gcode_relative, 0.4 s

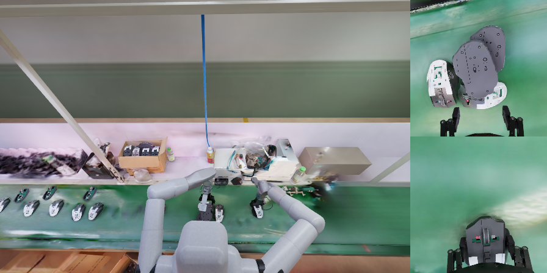R 424 -359 32, -1 -1 -100, 12 -99 1, 63. L 406 3 123, -16 3 -99, 19 98 0, 69. Camera -73 -7 1254, 70 2 -71, 1 -100 -2

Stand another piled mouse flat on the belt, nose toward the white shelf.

T1 G91 G1 X0.4 Y-0.2 Z-0.3 A0.2 B-0.1 C0.0 S70.0
T2 G91 G1 X0.7 Y0.3 Z0.1 A0.0 B-0.1 C-0.1 S70.0
